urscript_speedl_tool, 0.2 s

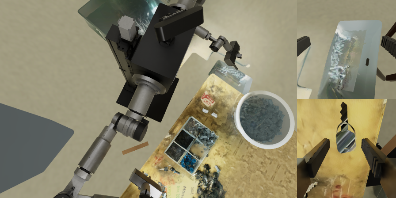R -14 959 -269, 0 100 1, -83 -1 56, 41. L 712 1157 502, 70 65 -28, -38 2 -92, 92. Base. Head -40 52. Camera 972, 0 98 18, 100 0 0

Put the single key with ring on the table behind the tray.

speedl(in_tool([0.000, 0.000, 0.000, 0.00, 0.00, 0.00]), a=5) # right
rq_move(255) # right
speedl(in_tool([0.000, 0.000, 0.000, 0.00, 0.00, 0.00]), a=5) # left
rq_move(0) # left
set_base([0.000, 0.000, 0.00])
set_head([0.00, 0.00])
